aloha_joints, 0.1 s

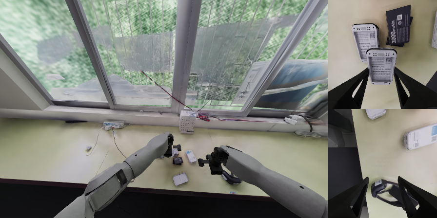R joints -20 -52 51 101 30 -38 71, 449 -262 130, 0 0 -100, 100 0 0, 71. L joints 38 18 -62 -64 -36 37 70, 587 33 69, 0 -1 -100, -100 3 0, 59. Torso joints -132. Base. Camera 156 59 905, 77 1 -64, 0 -100 0
[0.656, 0.306, -1.076, -1.121, -0.624, 0.647, 1.230, 0.66, -0.347, -0.908, 0.886, 1.758, 0.522, -0.663, 1.247, 0.79, -0.132, 0.000, 0.000, 0.000]

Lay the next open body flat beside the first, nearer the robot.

[0.623, 0.374, -1.078, -1.217, -0.624, 0.661, 1.235, 0.54, -0.347, -0.908, 0.886, 1.758, 0.522, -0.663, 1.247, 0.80, -0.132, 0.000, 0.000, 0.000]
